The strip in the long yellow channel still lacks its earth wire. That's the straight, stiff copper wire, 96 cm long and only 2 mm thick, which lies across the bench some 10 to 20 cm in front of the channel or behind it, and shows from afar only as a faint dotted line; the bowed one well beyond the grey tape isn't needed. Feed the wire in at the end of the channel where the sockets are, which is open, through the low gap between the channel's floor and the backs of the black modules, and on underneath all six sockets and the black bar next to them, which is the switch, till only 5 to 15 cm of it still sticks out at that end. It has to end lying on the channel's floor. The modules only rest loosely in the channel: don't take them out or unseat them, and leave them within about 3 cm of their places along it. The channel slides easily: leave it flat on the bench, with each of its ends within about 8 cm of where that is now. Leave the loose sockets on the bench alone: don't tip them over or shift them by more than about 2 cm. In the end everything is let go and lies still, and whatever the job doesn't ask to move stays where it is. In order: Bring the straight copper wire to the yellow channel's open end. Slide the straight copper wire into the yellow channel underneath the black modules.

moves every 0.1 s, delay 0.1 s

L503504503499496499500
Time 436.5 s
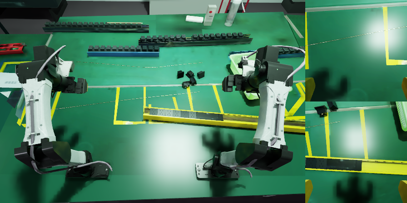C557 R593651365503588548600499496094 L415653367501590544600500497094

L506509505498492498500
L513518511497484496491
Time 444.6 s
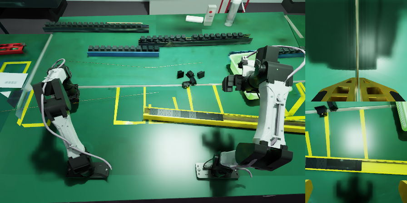C557 R593651365503588548600499495094 L389722395502600498487502599001

L450492509502517501500
L457490507503516501500
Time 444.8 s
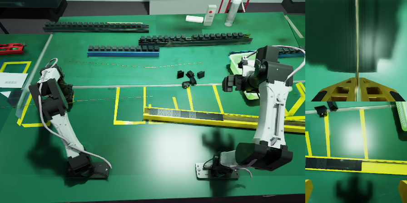C557 R593651365503588548600499495094 L380722396502600497494503600001

L466490493503513501500
L471490480503510501500
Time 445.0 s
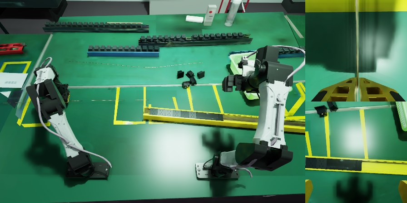C557 R593651365503588548600499495094 L374722396503600497500503600001

L478490475502508501500
L485486476503506501500
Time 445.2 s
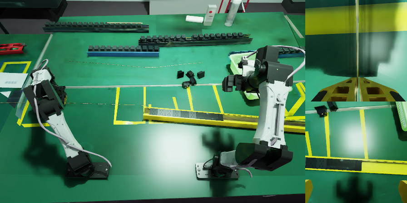C557 R593651365503588548600499495094 L370724392503600495504505600001

L491480488505505502500
L494478496505505503500
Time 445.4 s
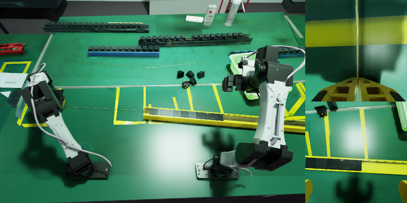C557 R593651365503588548600499495094 L369726387504600494505506600001

L494478502505504503500
L494479504505503503500
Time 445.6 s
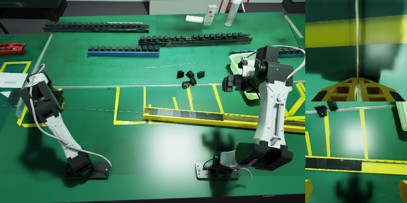C557 R593651365503588548600499495094 L369725386504600494506506600001

L494479504505502503500
L494479504505502503500
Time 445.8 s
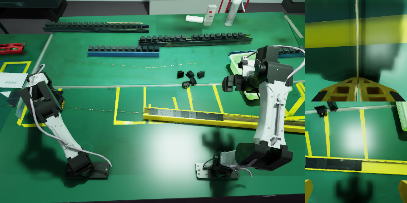C557 R593651365503588548600499495094 L369725386504600494507505600001

L494480503505501503500
L495485502504501502500
